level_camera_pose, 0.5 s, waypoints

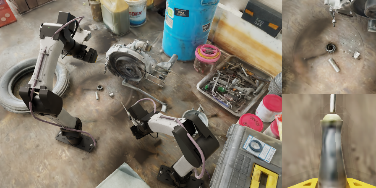R -7 954 472, -18 94 28, 85 1 52, 20. L -264 671 713, 17 88 44, 93 0 -37, 94. Camera 983, 0 80 59, 100 0 0
R498738368482594528585501552020 L434668428517588544593500463094

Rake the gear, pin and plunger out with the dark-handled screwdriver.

R500741366483595528586500550000
